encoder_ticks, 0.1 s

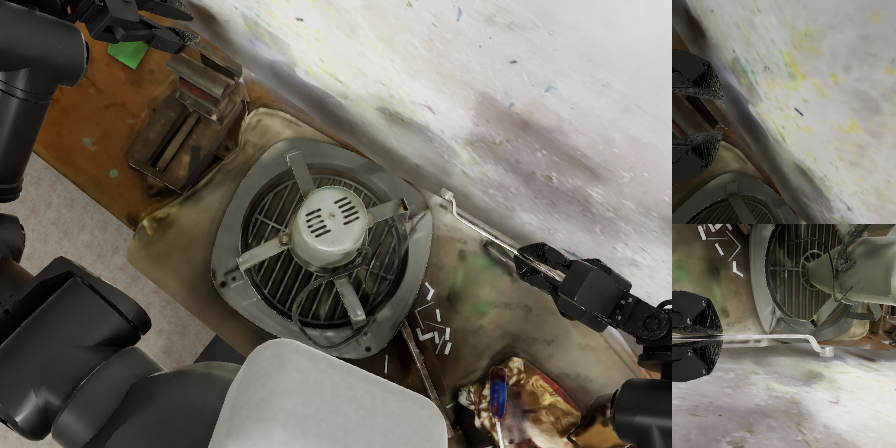R joints -35 -54 41 -115 -9 25 62, 442 -108 188, 12 64 -76, 96 11 24, 5. L joints 9 49 38 -114 -6 60 -84, 404 500 246, 53 -36 -77, -54 -84 2, 32. Camera 164 32 1105, 15 12 -98, 61 -79 0
1646,1432,2511,742,1945,2338,2758,5,2153,2602,2480,748,1977,2734,1087,32

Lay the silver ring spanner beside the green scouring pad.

1586,1541,2535,679,1997,2520,2757,0,2127,2646,2440,656,2000,2785,1053,32
